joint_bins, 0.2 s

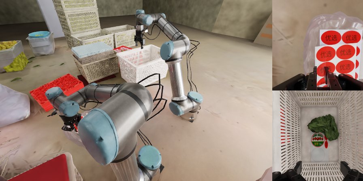R joints 69 -60 42 -72 -90 -97, 684 -418 389, 0 0 -100, -97 24 0, 87. L joints 93 -82 108 -110 -91 167, 476 451 136, -10 -3 -99, 28 -96 0, 19. Camera -111 530 846, 51 -58 -64, -75 -66 1

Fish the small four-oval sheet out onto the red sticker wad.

128 128 128 128 128 128 255 129 125 121 139 127 128 99
